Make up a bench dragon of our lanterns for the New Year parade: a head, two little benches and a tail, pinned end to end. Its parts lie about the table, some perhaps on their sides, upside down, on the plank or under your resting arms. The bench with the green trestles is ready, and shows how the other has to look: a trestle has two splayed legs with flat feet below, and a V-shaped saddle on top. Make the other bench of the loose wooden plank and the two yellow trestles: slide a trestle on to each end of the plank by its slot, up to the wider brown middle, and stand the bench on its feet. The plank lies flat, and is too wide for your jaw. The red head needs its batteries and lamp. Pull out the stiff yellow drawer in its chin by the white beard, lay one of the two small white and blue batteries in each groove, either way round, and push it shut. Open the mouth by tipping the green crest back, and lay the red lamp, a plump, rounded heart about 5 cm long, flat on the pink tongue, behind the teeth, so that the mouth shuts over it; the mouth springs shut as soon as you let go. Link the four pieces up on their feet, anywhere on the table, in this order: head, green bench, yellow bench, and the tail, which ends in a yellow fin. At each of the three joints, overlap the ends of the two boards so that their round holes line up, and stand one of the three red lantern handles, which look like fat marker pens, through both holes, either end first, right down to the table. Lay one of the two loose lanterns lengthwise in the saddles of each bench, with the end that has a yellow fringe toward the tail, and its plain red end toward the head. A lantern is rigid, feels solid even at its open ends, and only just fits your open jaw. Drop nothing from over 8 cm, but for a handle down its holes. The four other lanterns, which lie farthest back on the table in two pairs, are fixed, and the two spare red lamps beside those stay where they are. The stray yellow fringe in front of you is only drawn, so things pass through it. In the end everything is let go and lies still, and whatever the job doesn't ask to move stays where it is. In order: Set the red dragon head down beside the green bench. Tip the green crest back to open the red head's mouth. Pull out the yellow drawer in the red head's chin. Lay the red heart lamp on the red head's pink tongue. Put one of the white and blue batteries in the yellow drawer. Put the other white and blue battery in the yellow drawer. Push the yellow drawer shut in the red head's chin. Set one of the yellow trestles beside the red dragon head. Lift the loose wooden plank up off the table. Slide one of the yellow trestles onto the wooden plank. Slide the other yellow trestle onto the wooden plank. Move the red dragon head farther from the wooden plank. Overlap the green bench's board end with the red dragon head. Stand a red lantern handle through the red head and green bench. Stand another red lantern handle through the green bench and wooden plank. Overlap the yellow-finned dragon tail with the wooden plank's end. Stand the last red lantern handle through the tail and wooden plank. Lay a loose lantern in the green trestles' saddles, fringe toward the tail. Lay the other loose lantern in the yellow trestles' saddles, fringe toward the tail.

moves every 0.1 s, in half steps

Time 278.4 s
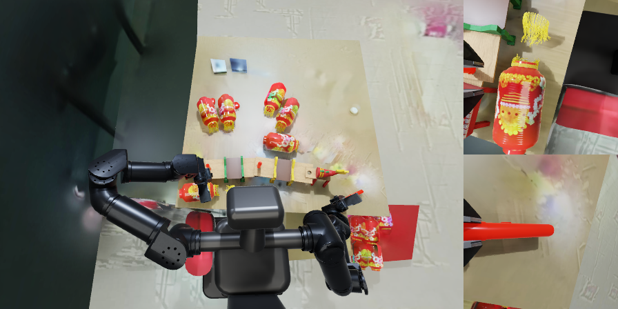C571 R662822290565570528540500408019e605737205 L467774309500600500402500478024e398673285

R513484508501494494490e508494497
R528464522504486487490e514488498
R540444536507478481490e522482497
R546428545508472474490e528478496
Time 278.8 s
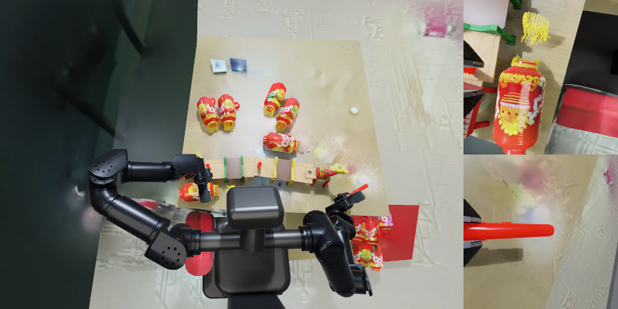C571 R668814296568562539551498414019e608735204 L467774309500600500402500478024e398673285

R544412558507464468490e534472495
R537398569506456465490e540466496
R527386579506450463490e544460497
R509382584504444459490e546456499
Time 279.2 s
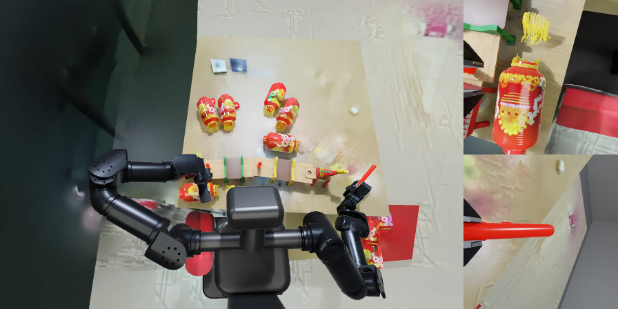C571 R673793311564542564575485436019e616728204 L467774309500600500402500478024e398673285

R486382589501436457490e549452502
R460388591495430456490e550448506
R437396589490426453490e551446512
R416412580486424452490e551444516
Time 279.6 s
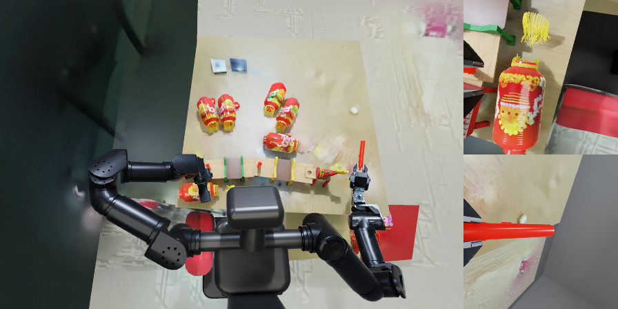C571 R663771330534529590587455482019e626718206 L467774309500600500402500478024e398673285

R397432567482422450490e550442522
R383454553476420449490e549440529
R376476536471420448490e546442533
R379494517469422446490e542444538
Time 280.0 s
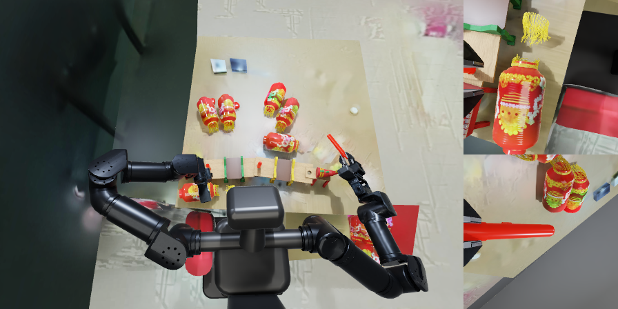C571 R639763340492542590558428538019e635706211 L467774309500600500402500478024e398673285

R389510500467424445490e539446542
R401522487467428443490e536450547
R420530478466432441490e533454552
R437532472468436440490e529456554
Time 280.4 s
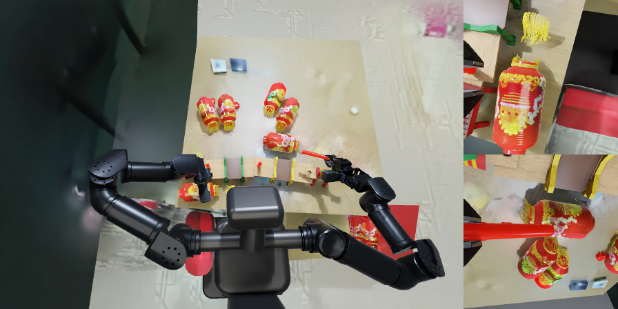C571 R621769336476571567495431572019e642697221 L467774309500600500402500478024e398673285

R453528471472442440490e525462555
R467526473474446439490e519468556
R479518481479452443490e517472556
R488510488483458446490e513476555
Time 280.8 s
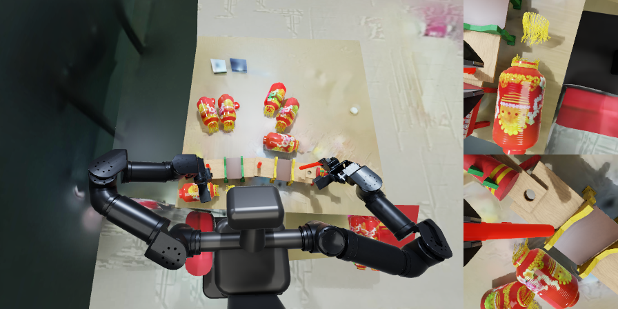C571 R616773331492589546443458571019e646690232 L467774309500600500402500478024e398673285

R491504493488462447490e510482551
R494498501492466453490e508486547
R495492505495470458490e505490544
R495490507498476462490e502492538
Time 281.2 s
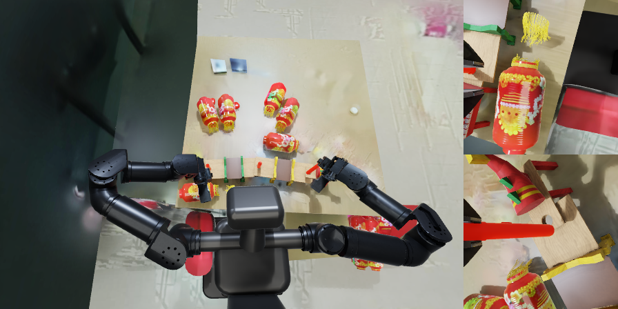C571 R616772332514590542418486556019e647688241 L467774309500600500402500478024e398673285

R493490509499480470490e501494534
R493490509500486478490e500496526
R497492507501490484490e501498518
R497496505500494490490e500500510
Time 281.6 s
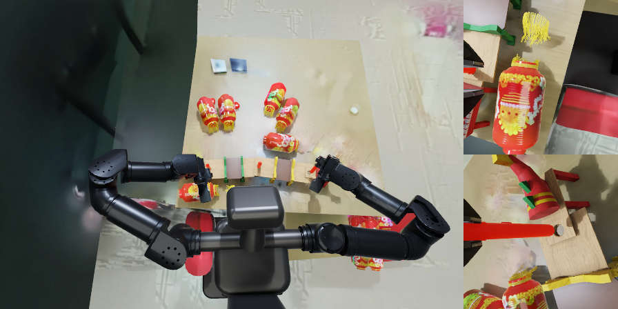C571 R616770333523587544412499548019e648687245 L467774309500600500402500478024e398673285

Re501500506
hold
hold
hold
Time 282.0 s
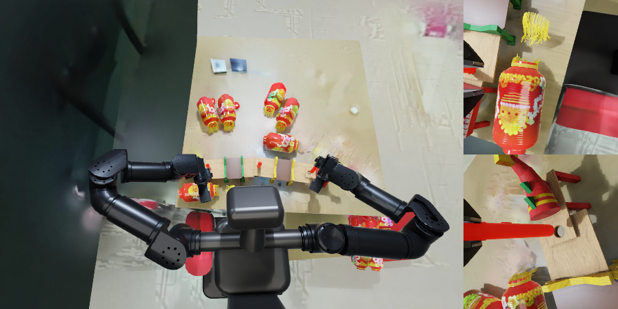C571 R616770334524587544412500548019e648687246 L467774309500600500402500478024e398673285

hold
R500510500
R500522502
R502532500
R502534500500500500490
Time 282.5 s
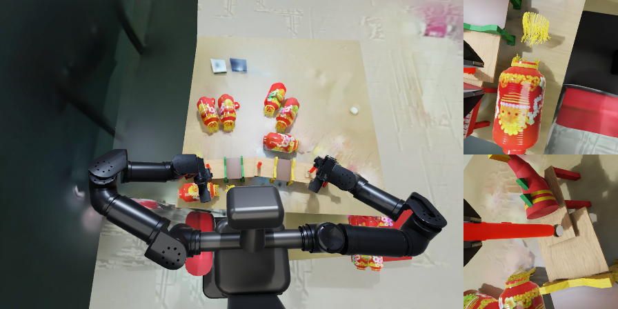C571 R616774334524586545412500548019e647687248 L467774309500600500402500478024e398673285

R502524498
R502518498
R502516500
R502518498
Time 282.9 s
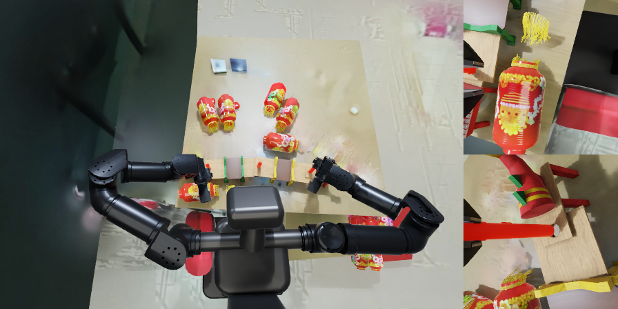C571 R616777334524586545412500547019e647688250 L467774309500600500402500478024e398673285

R502518498
R500514500
R498510502
R502508502
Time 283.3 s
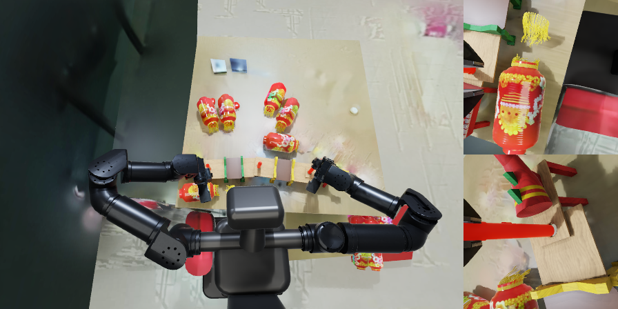C571 R615779335524586545412500547019e647688252 L467774309500600500402500478024e398673285

R508508499
R504506499502500500490
R498506500504500499490
R499506494504500499490
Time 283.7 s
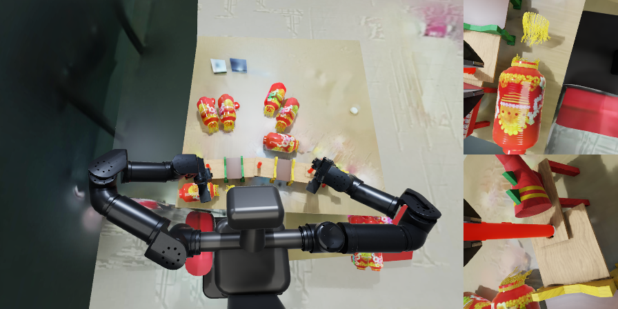C571 R616780335524585546412500547019e647688252 L467774309500600500402500478024e398673285

R500506490504500497490
R498506488
R494508487
R495508493
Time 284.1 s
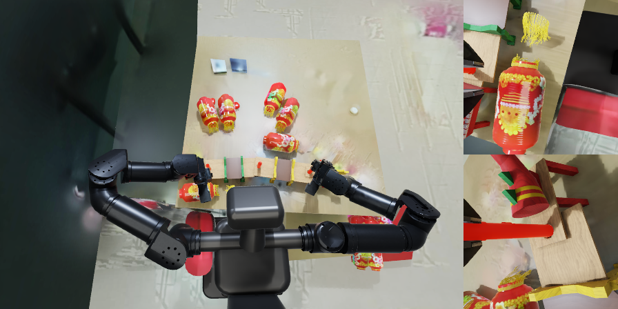C571 R615781334525584548412500547019e647688252 L467774309500600500402500478024e398673285

R497508496
R502508498
R506508497
R502506498
